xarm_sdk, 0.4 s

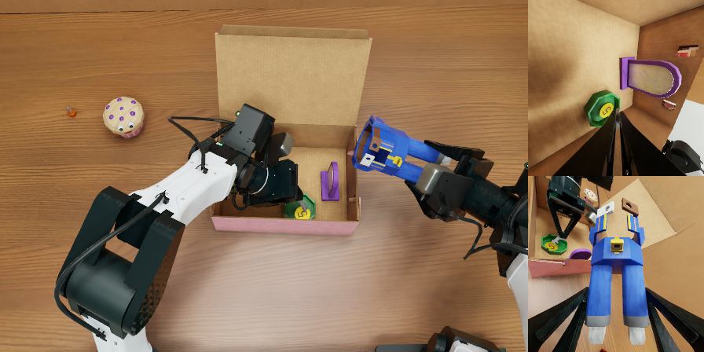R 306 -224 179, 69 59 -41, 68 -34 65, 65. L 299 -29 57, -4 -65 -76, -7 -76 65, 3. Camera 23 42 902, 35 -1 -94, -3 -100 0
right.set_servo_cartesian([306.0, -223.5, 179.0, 122.2, -40.0, 108.7])
right.set_gripper_position(633)
left.set_servo_cartesian([299.2, -28.8, 57.3, 139.6, -0.7, -4.4])
left.set_gripper_position(30)

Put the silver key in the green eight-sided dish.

right.set_servo_cartesian([306.0, -223.5, 179.1, 122.1, -39.9, 108.7])
right.set_gripper_position(232)
left.set_servo_cartesian([295.0, -34.3, 38.4, 140.6, 1.5, -3.9])
left.set_gripper_position(0)
